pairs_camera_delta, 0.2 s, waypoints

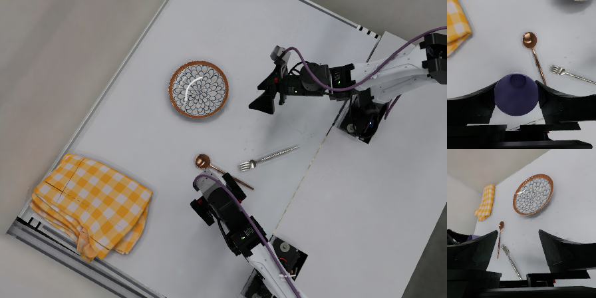R 99 -161 1125, -93 -8 35, 31 -65 69, 96. L -23 140 1113, -42 -38 82, 77 -63 10, 83. Camera 1224, -1 -17 -98

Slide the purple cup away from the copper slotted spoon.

R: position x=+0 y=+0 z=+0 | L: position x=-8 y=+3 z=-27 rotation rx=-0.2 ry=-0.4 rz=-2.6 grip=-15
